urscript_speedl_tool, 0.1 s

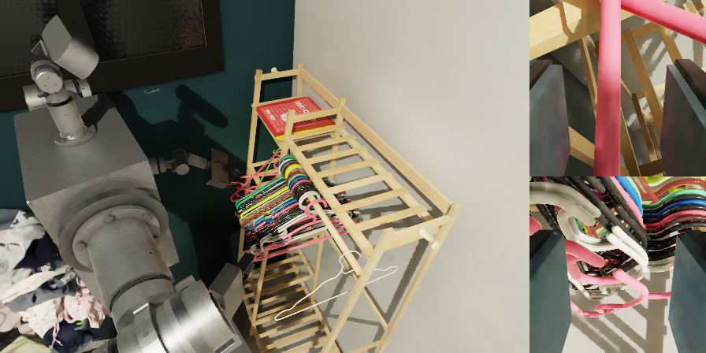R -47 789 515, 47 0 88, 0 -100 0, 30. L -118 928 1040, 74 62 27, 9 31 -95, 27. Camera 955, 0 67 74, 100 0 0

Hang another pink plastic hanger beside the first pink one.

speedl(in_tool([0.000, 0.000, 0.000, 0.00, 0.00, 0.00]), a=5) # right
rq_move(162) # right
speedl(in_tool([0.002, 0.001, 0.043, 0.00, 0.00, 0.00]), a=5) # left
rq_move(169) # left
